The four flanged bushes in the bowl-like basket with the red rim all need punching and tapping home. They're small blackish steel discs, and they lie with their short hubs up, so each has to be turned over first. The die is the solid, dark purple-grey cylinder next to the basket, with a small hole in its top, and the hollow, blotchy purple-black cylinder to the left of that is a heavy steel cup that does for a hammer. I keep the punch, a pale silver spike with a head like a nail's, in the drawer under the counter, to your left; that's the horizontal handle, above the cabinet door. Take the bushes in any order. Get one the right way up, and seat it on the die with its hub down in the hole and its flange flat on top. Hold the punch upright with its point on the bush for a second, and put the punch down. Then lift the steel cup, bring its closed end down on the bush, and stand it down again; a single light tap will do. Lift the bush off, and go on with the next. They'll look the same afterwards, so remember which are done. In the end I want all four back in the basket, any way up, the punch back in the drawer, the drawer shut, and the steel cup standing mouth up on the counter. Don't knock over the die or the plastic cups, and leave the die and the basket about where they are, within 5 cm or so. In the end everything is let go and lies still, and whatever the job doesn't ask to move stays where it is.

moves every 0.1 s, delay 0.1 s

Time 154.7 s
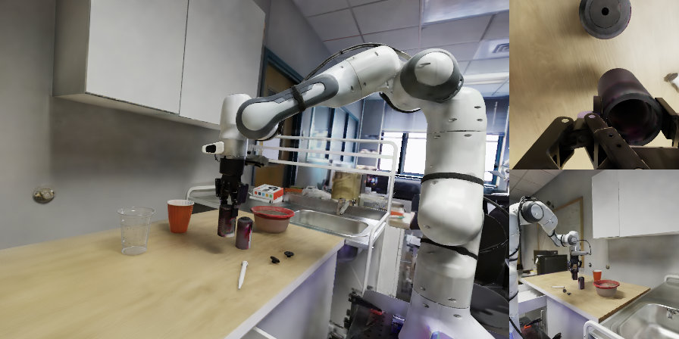C503 R485544438501600501565500424055e595447404

R535432548498498501490
R528464537497498501490
R520489525497498501490
R511501509497497502490
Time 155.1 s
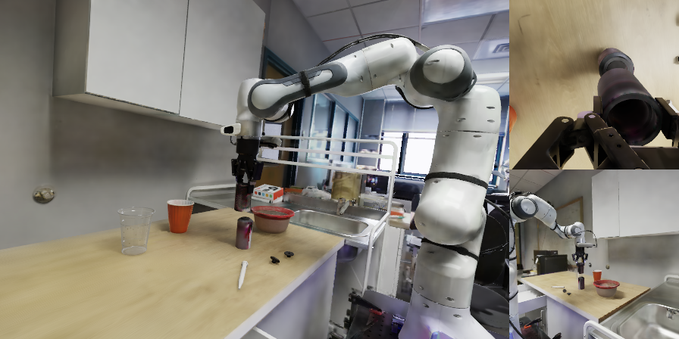C503 R495531454502600502564500423055e601445401

R504504500497497502490
R499496496498497503490
R497488497498498504490
R496482498499498504490
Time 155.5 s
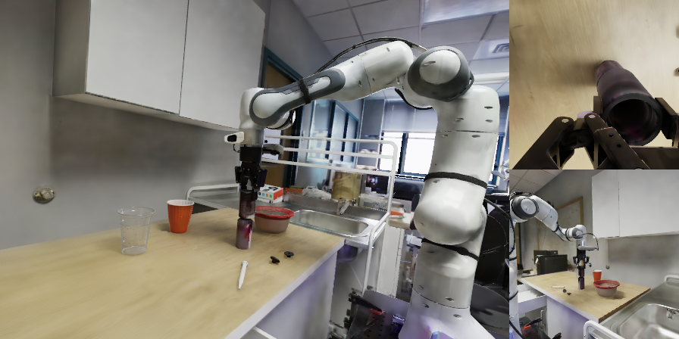C503 R498537455504600501565498424055e601446402

R495480498499498504490
R496480498499498504490
R496480498499498504490
R497480499499498503490
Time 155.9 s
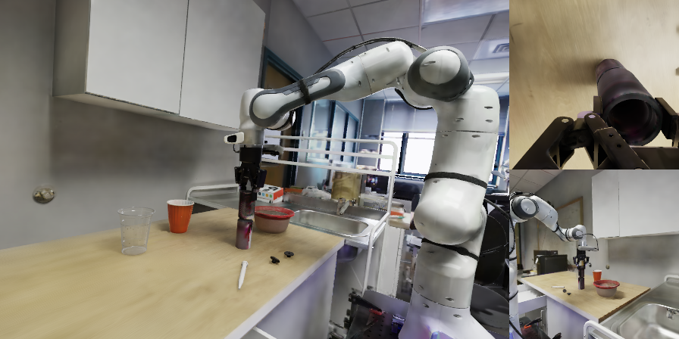C503 R497537455503600500565498424055e601446402

R499483500
R501489501
R503496500
R503501500
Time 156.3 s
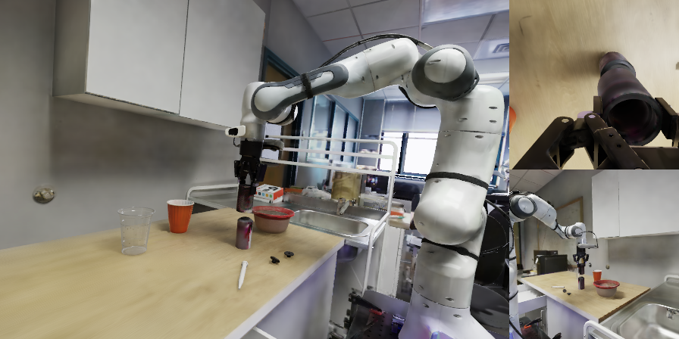C503 R496532455499600500566501425055e602445400

R502503500
R500502500
R499502500
R498502500
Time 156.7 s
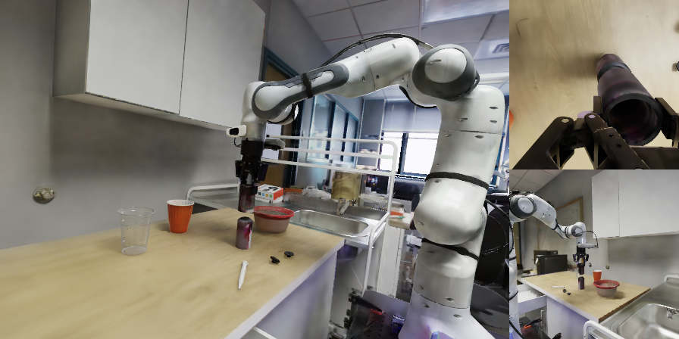C503 R497532455500600500566499425055e602445400

R498502500
R498502500
R498501500
R498501500
R498500500
R498499500
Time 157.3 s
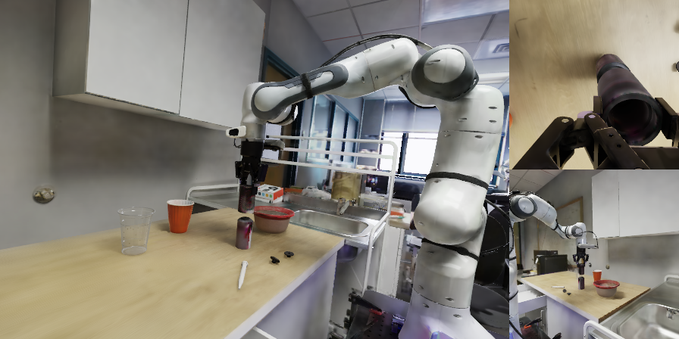C503 R497532455501600499566499425055e602445401

R498506500
R499514500
R499521500
R499526500
R500529500
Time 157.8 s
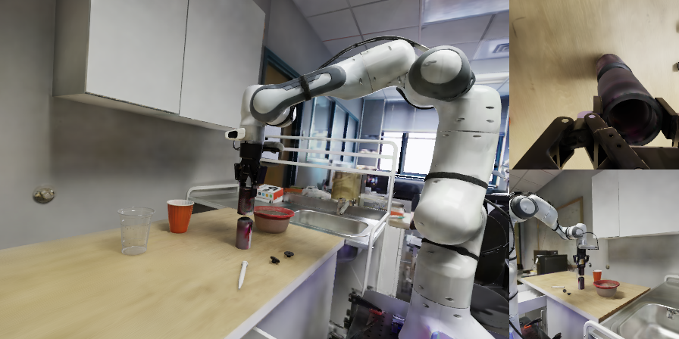C503 R497535455501600498566498425055e601445402

R501529499
R502525499
R504529498
R504516498
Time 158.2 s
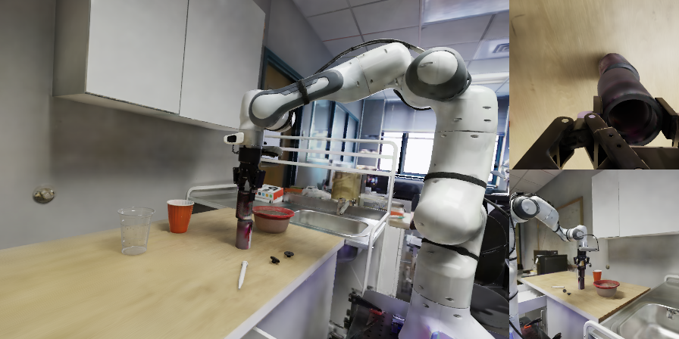C503 R495537455500600498566498425055e600446403

R505503498
R505490498
R505477498
R504468496
R503461494
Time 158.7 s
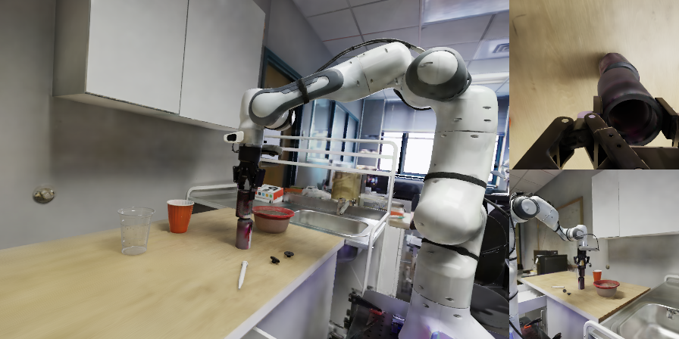C503 R495535455500600498566498425055e600446403

R492471474
R481483455
R473512441
R470535435
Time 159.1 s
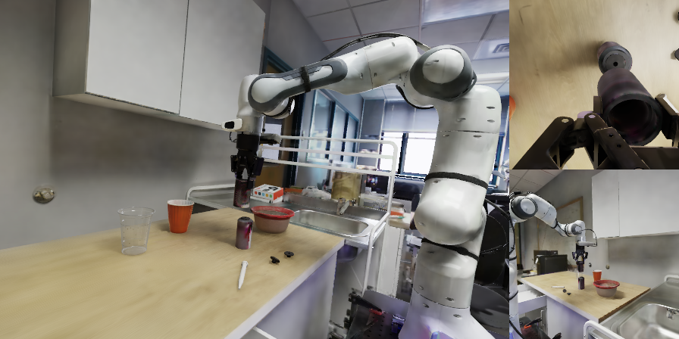C503 R492527449500600499567499426055e600446401

R474557445
R478573458
R487575477503502500490
R493571490503502500490
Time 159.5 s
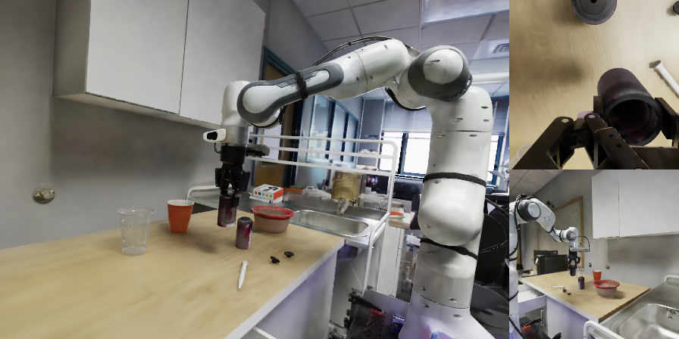C503 R483541431501600497567497426055e596447402

R498556498504502501490
R501543501504501501490
R502530501504501501490
R503522500504501501490
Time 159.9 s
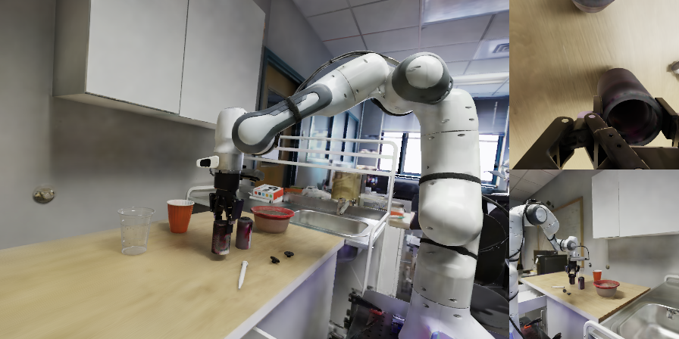C503 R481558429501600496567496426055e590449407

R504517500504501501490
R504516500505501501490
R505512500505501501490
R505511499504500501490
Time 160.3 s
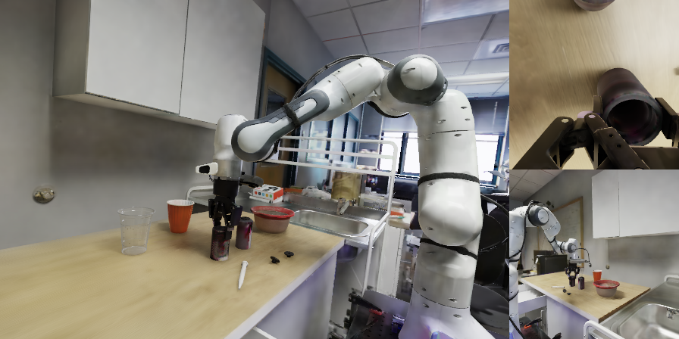C503 R481562429501600496567497425055e589450408

R506511499504500500490
R506511498504500500490
R507511498504500500490
R507511498503500500490
R507511498
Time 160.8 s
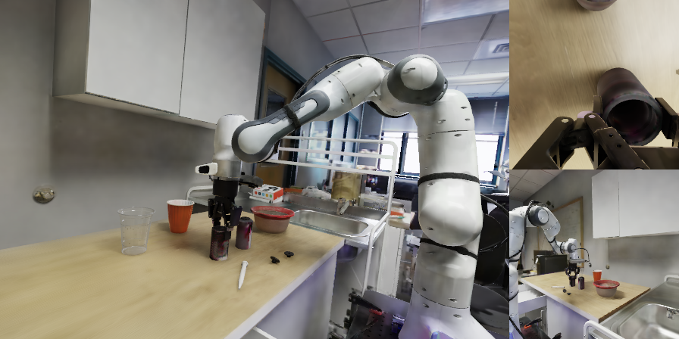C503 R480562430500600497567498425055e589450408

R507511498
R507510499
R508510499
R507510499
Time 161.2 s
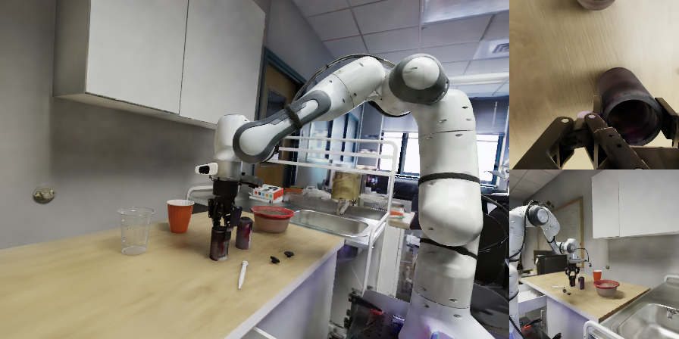C503 R480562429499600499567499425055e589450407

R507510499501500499519
R507510500501500499519
R507500500501500499519
R507489499500501499513
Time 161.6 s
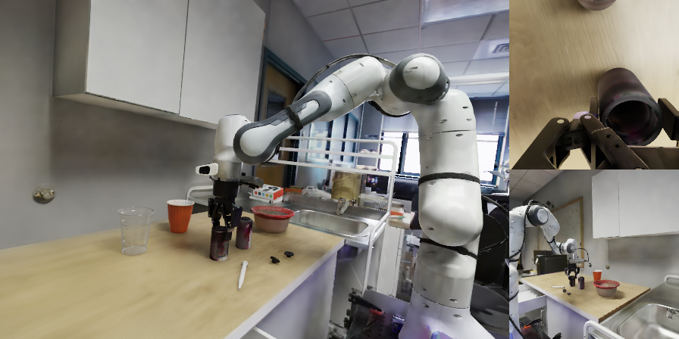C503 R480563429499600499567500425065e589450407

R507469504500505499500
R510452508500509499500
R519447522499526498500
R527448535498541498500
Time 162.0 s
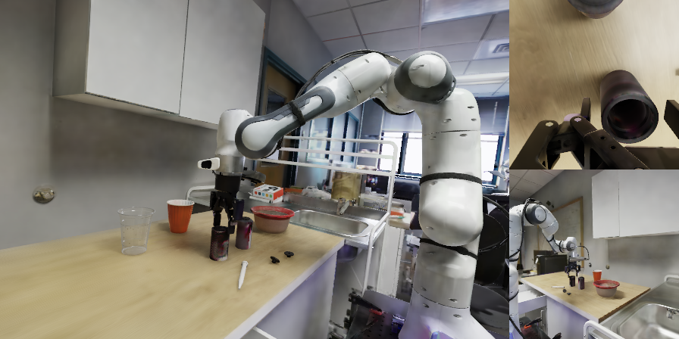C503 R481556432499600501562502421074e592448405

R533460545497552499467
R536471549497556499467
R533485543496553499470
R530494536496548499480
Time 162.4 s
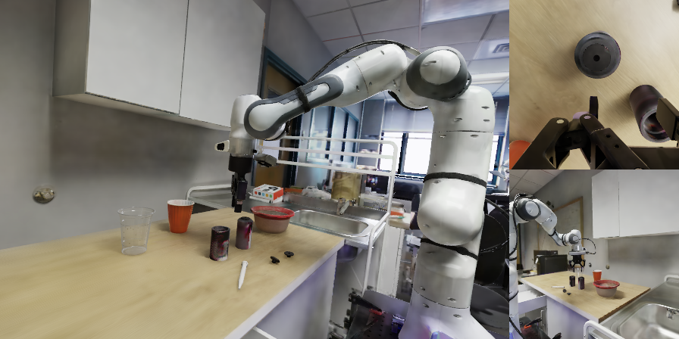C503 R490544447498600503516503401056e598446402

R521510520496534498489
R515522507496522498500
R509525498496511498500
R504525495497505499500
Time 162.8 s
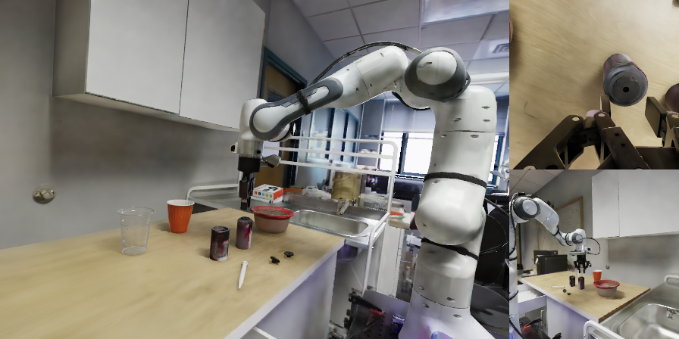C503 R496546456500600502481502402041e600446403

R501518496497503500500
R500511497497502500500
R500506498
R500503498
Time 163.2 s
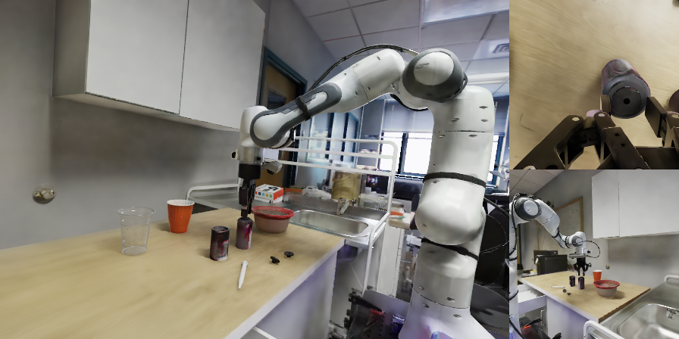C503 R497550455500600502478502402041e599446404

R500503498
R500503498
R500503498
R500503498
R499501498
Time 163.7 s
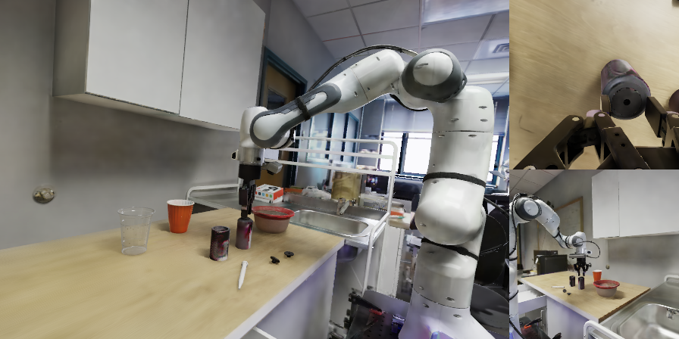C503 R497551455500600500477500403041e599446404

R499500498
R499499498
hold
hold
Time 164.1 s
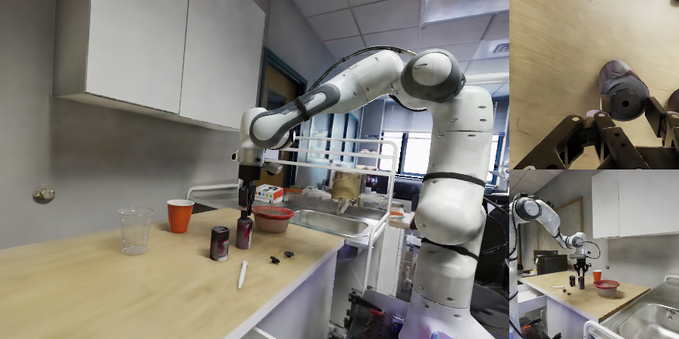C503 R497552455500600499477499403041e599446405

hold
hold
hold
hold
hold
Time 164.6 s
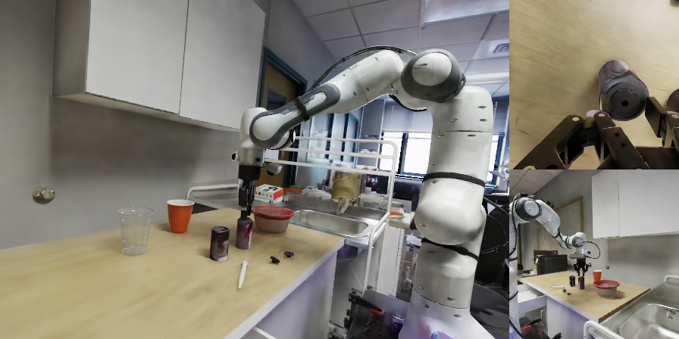C503 R497552455500600499477499403041e599446405

hold
hold
hold
hold
hold
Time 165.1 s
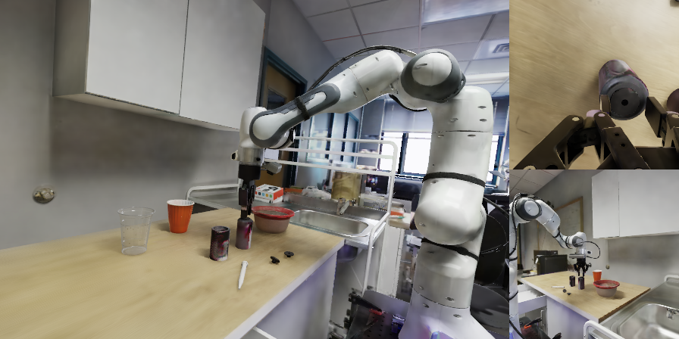C503 R497551455500600499478499403041e598446405

R499503501
R499505501
R499507501
R498509501
R498509501
R498509502
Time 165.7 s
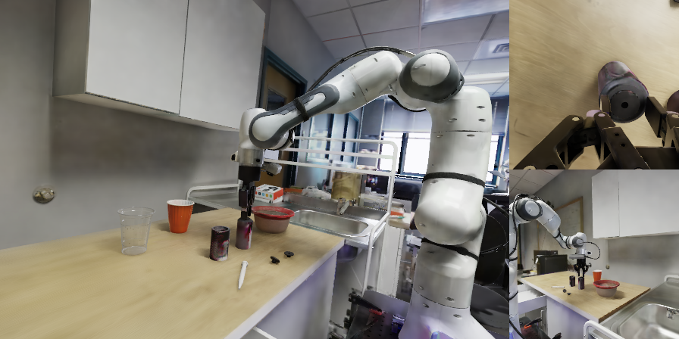C503 R497552454501600499478499403041e598447405

R498507502
R497505502
R497504503
R497504503
R497504503
R497504503
R498504502502500501460
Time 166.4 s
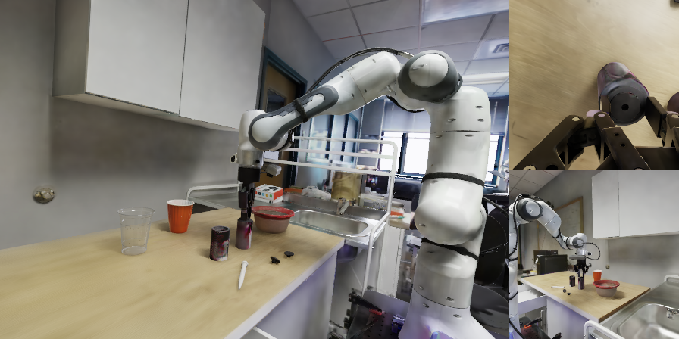C503 R497553454501600498478498403041e598447406

R499504502502500500460
R501504500501500500462
R501505498501500500470
R502495499501500499470
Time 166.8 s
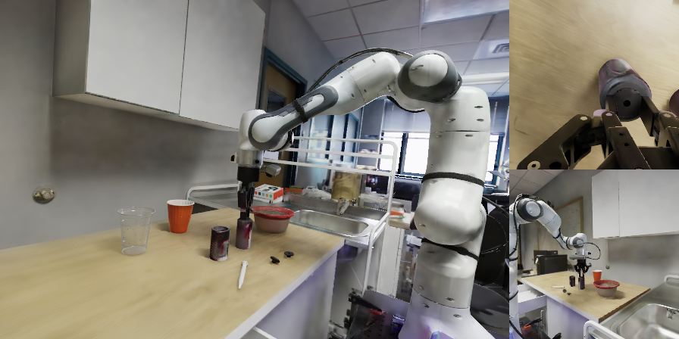C503 R496553455500600499478499403030e598447406

R502485499501500499470
R506474505
R509463510
R525463533501498499490
R539467554
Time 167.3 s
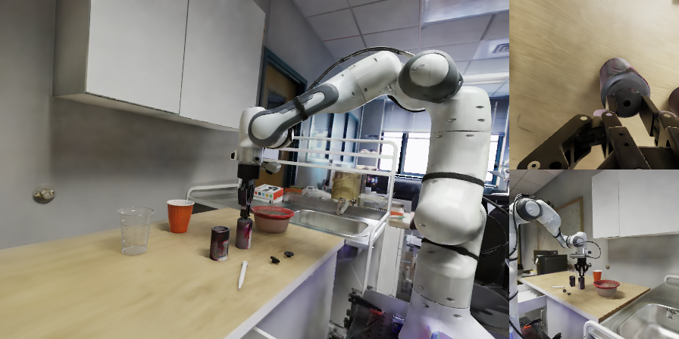C503 R496550457500600499478499402030e598447406

R552480571500497500490
R557491577499497500490
R557502576499496499490
R554510573499496500490
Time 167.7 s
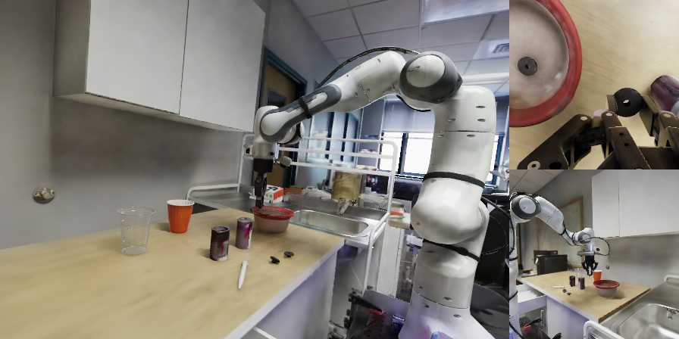C503 R511546478500600501480501402030e602446407

R549520570499495500490
R545528571499495500490
R532539555500496500490
R520547541
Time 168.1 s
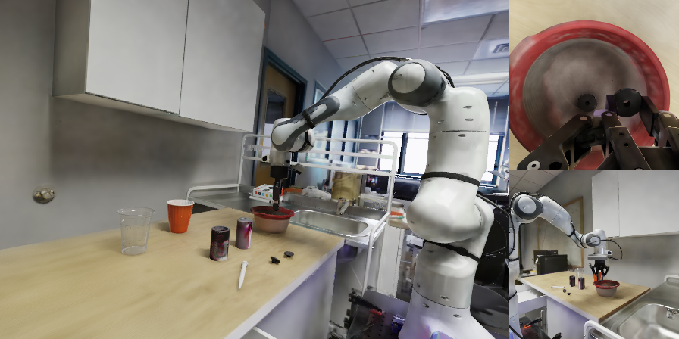C503 R527553499500600499483499401030e602448414

R507546523
R500542510
R499531504
R501522502
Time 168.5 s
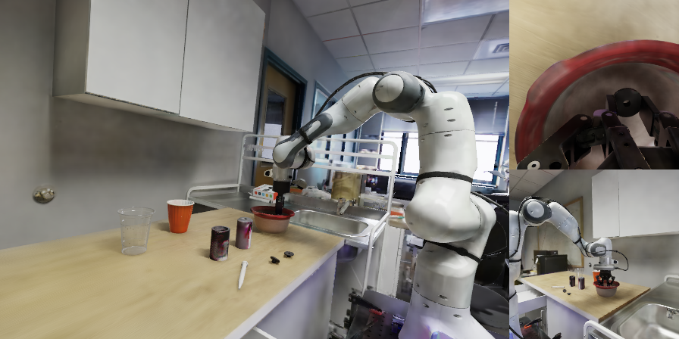C503 R531569507500600498484498401030e599451423

R501515502
R502511502
R502505502
R502503502
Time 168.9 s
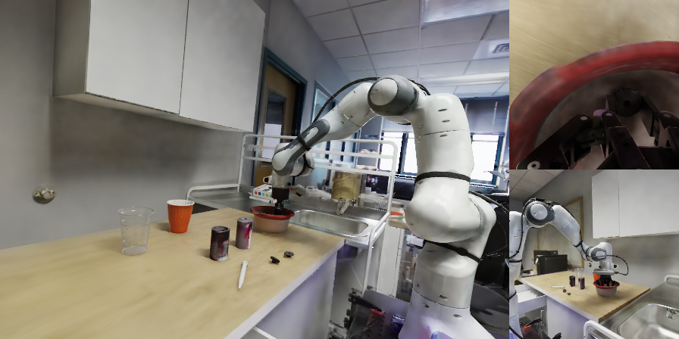C503 R530574507500600499485498401030e597453426

R502503501
R503503501
R503503501
R503503501
R503503501
R503503500
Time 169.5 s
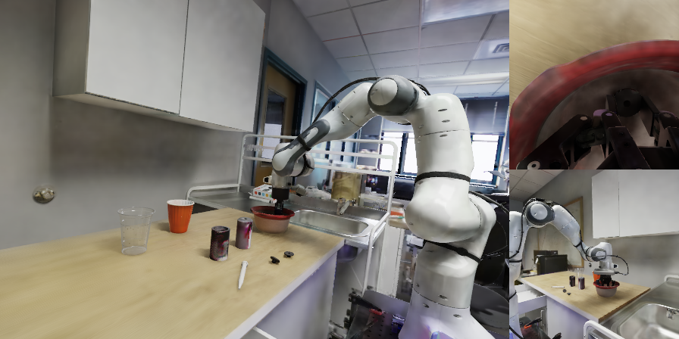C503 R530574507499600499485499401030e597453426

R503503500501500499514
R503503500501500499509
R503492500500500499509
R502480501
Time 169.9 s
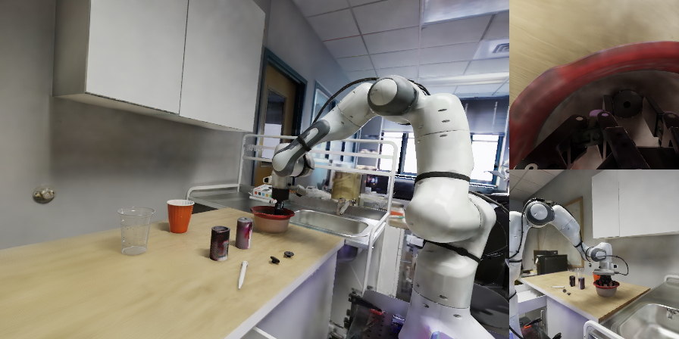C503 R530575507500600499486499401038e597453426

R501456502
R502436501
R503425483500490499507
R504424464500479500507
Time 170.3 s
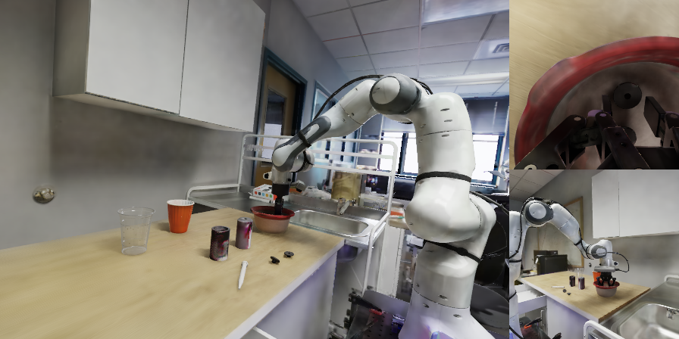C503 R530567508500600500487500401039e599451423

R505442437499463500505
R507460416498452501500
R511480402498445500500
R514491397499443500500
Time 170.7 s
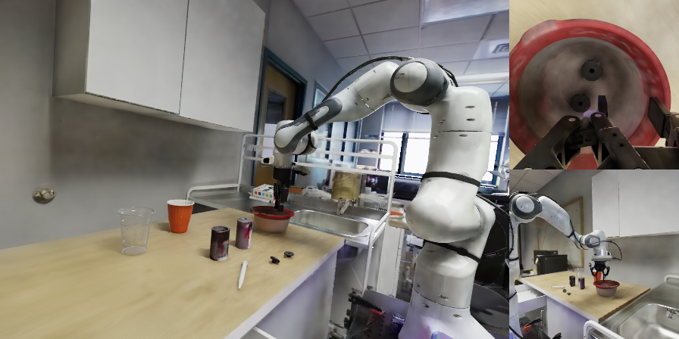C503 R529553494501600500524500403046e604446410

R516500398499442501500
R516504401500442502500
R515510409500445503500
R513515415501448503500
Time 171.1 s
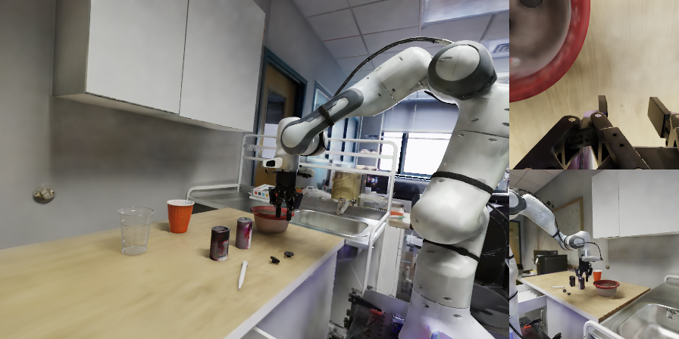C503 R530555465503600498575497434046e612444394

R511519433501458504500
R509523448500468504500
R507520469500481503500
R505516484500490503500
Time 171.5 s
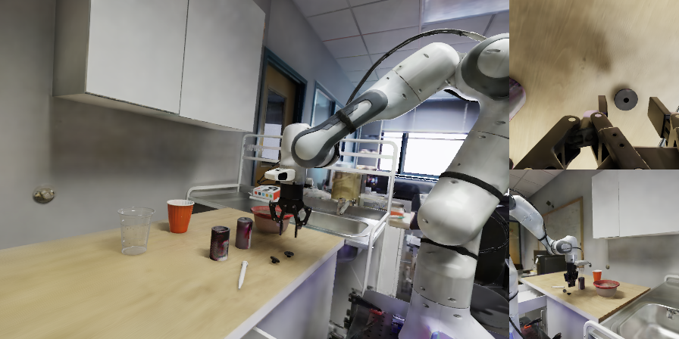C503 R533563445503600500596497471046e620444385

R502506493499495503500
R499499496499498503500
R497495497499499503500
R496494497
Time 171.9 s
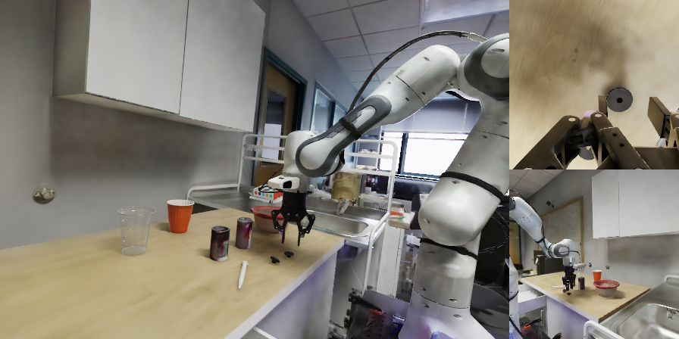C503 R535568443502600501597498476046e620444385

R497494497
R497494496
R498494497
R499494498
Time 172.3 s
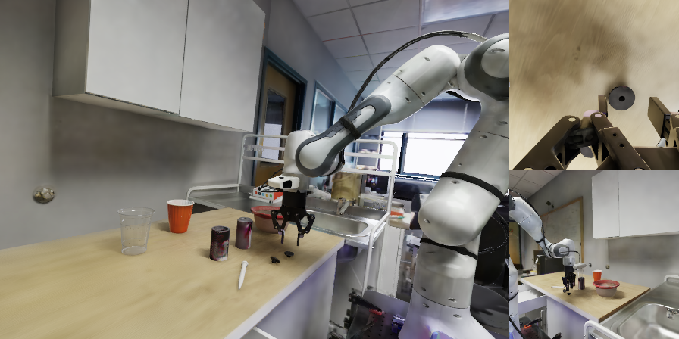C503 R534567443501600500597499477046e620444385

R500495499
R501497499
R502499498
R502500498
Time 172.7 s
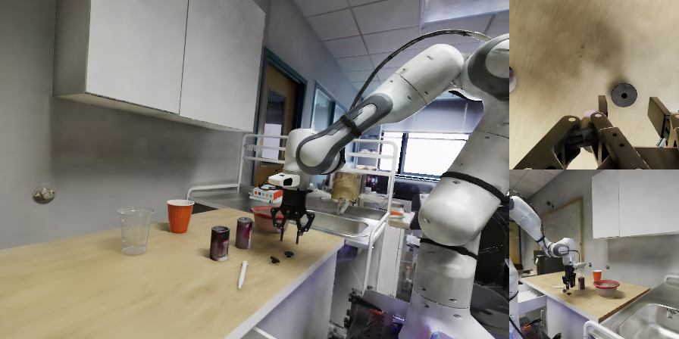C503 R533566443499600500597501477046e621444384

R502501499
hold
hold
hold
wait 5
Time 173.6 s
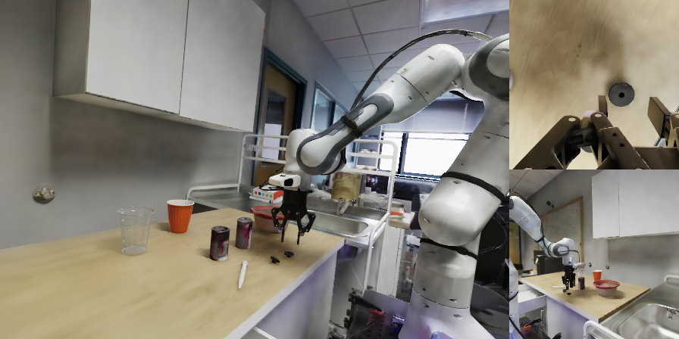C503 R534566442500600500597500477046e621444384

R500508499
R500517497
R500523497
R498527499
R496526501
R495524502
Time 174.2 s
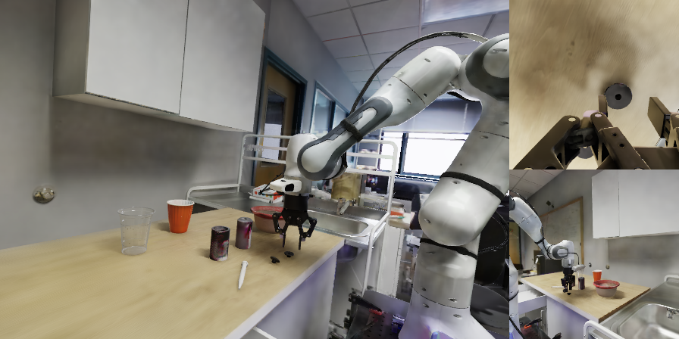C503 R535571441501600499597499477046e620444385

R495517502
R495512502
R495507502
R495505502
